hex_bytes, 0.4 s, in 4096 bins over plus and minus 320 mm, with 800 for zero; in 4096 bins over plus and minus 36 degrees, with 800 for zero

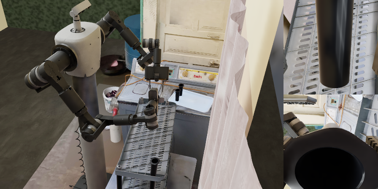R 83 998 1431, 16 34 92, 2 94 -35, 51. L 89 988 1497, -3 82 -57, -100 -1 4, 67. Camera 1715, 0 56 83, 100 0 0

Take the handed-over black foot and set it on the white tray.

800800800800800800DFC80B80988380C8057E5406
